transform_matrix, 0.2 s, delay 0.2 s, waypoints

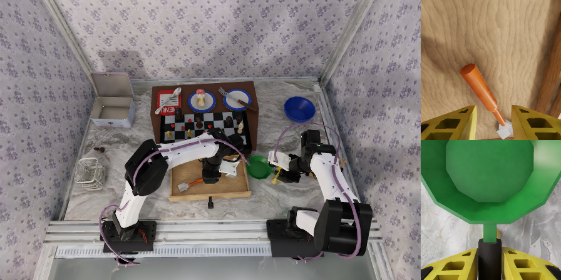R 191 -262 91, 14 39 -91, 95 -31 1, 16. L 192 8 66, -9 15 -98, -100 -3 8, 25. Camera -171 -6 974, 50 1 -86, -1 -100 -1
right matrix: 0.283 0.950 0.136 0.191 0.867 -0.313 0.387 -0.262 0.410 0.009 -0.912 0.091; gripper: 0.016
left matrix: 0.022 -0.996 -0.086 0.192 -0.988 -0.035 0.153 0.008 -0.155 0.081 -0.985 0.066; gripper: 0.025

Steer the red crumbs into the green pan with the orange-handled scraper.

right matrix: 0.292 0.947 0.137 0.190 0.867 -0.322 0.380 -0.262 0.404 0.008 -0.915 0.091; gripper: 0.000
left matrix: 0.095 -0.995 -0.033 0.199 -0.964 -0.100 0.245 0.004 -0.247 0.009 -0.969 0.061; gripper: 0.026
